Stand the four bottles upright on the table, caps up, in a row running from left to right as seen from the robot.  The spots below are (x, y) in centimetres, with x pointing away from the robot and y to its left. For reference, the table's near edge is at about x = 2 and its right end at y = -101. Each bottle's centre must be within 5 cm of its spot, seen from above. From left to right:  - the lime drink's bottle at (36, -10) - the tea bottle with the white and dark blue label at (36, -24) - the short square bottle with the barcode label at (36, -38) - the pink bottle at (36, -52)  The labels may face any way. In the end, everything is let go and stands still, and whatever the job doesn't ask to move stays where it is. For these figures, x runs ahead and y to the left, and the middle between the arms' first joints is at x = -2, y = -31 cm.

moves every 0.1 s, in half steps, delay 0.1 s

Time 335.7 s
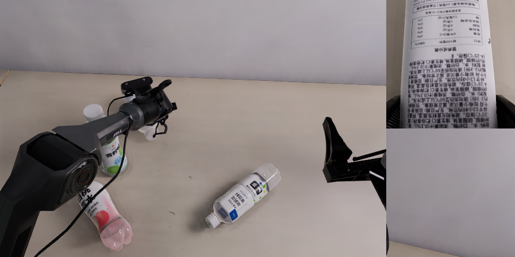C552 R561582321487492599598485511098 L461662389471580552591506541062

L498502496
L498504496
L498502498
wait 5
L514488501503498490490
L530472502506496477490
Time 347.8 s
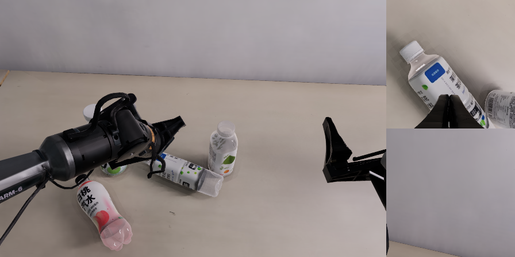C552 R561582321487492599598485511098 L477630342508585552585467542000

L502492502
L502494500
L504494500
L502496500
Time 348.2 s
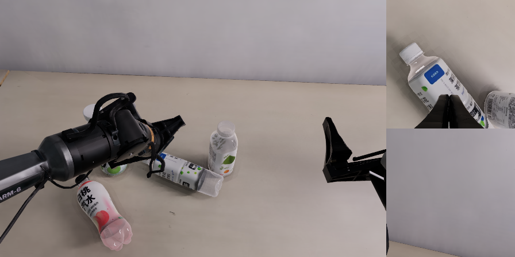C552 R561582321487492599598485511098 L477630343508585553585466541000

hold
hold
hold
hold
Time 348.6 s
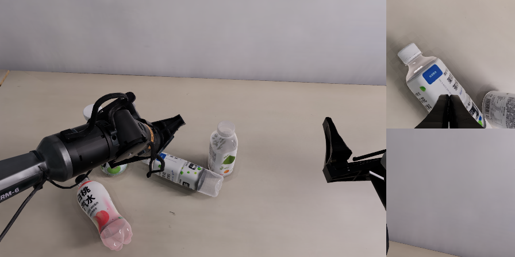C552 R561582321487492599598485511098 L477629343509584553584465541000

L502510498488494497540
L505520494477488494540
L520538494457474483540
L528556494438464475540
L538566495421454466540
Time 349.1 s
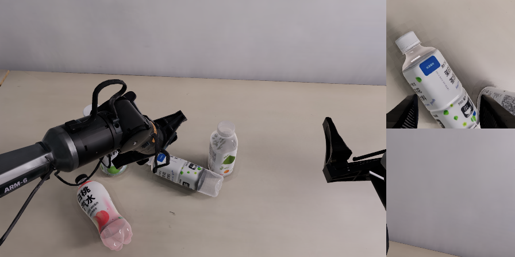C552 R561582321487492599598485511098 L479631343511589544578465552053

L546568492412450459539
L547558488417452461522
L547550486423454464508
L535536489444470474500
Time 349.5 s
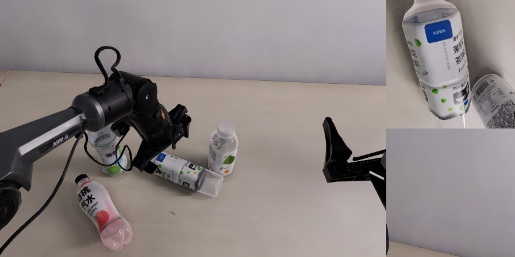C552 R561582321487492599598485511098 L486641344524597509552480583099

L524526496463480483500
L512516497479492490500
L508508497488496495500
L504504496492500497500
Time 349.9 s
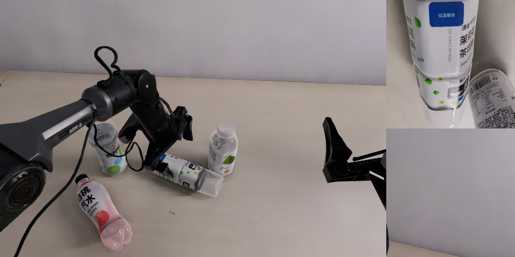C552 R561582321487492599598485511098 L489645344532595495541491591099

L504504494492500499500
L502506494492500499500
L502506494492500499500
L502504494
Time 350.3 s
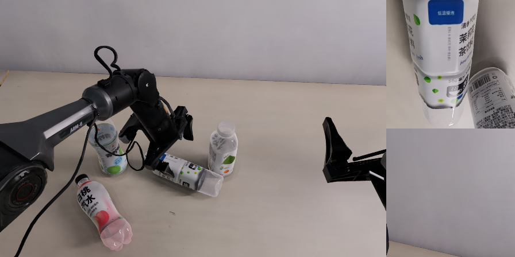C552 R561582321487492599598485511098 L490645344533594494541492591099

L500502496
hold
hold
hold
